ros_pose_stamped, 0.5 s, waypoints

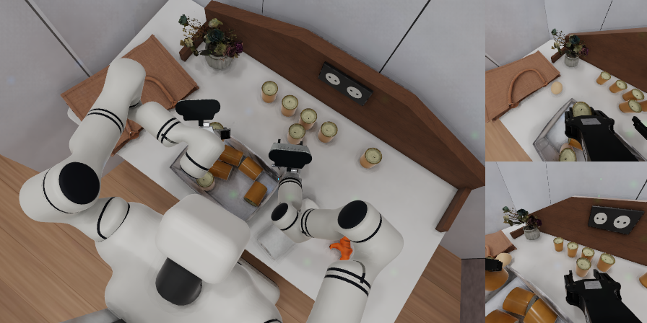R 425 29 105, 67 35 -65, 49 -87 4, 59. L 318 218 149, 39 28 -87, 61 -79 2, 51. Camera 76 -66 1118, 22 17 -96, 59 -81 -1
right_pose: {position: {x: 0.4248, y: 0.0291, z: 0.1053}, orientation: {x: -0.877, y: -0.237, z: -0.407, w: 0.088}}
right_gripper: {position: 0.0591}
left_pose: {position: {x: 0.3183, y: 0.2180, z: 0.1490}, orientation: {x: -0.915, y: -0.317, z: -0.240, w: 0.073}}
left_gripper: {position: 0.0514}

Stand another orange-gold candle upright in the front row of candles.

right_pose: {position: {x: 0.3693, y: 0.0450, z: 0.1173}, orientation: {x: -0.832, y: -0.393, z: -0.372, w: 0.121}}
right_gripper: {position: 0.0604}
left_pose: {position: {x: 0.4204, y: 0.1980, z: 0.1425}, orientation: {x: -0.937, y: -0.241, z: -0.247, w: 0.052}}
left_gripper: {position: 0.0372}
